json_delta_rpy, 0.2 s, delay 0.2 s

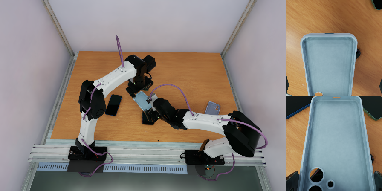R 234 -19 105, 59 49 -64, 64 -77 0, 75. L 309 38 152, 5 -5 -100, 63 -77 7, 92. Camera -197 4 928, 53 2 -85, 3 -100 0

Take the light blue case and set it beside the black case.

{"right": {"position": {"x": 1.2, "y": -0.6, "z": 0.4}, "rotation": {"roll": 0.2, "pitch": 0.0, "yaw": -0.3}, "grip": 0.74}, "left": {"position": {"x": -1.0, "y": 0.7, "z": -5.9}, "rotation": {"roll": 0.3, "pitch": 0.4, "yaw": -0.1}}}
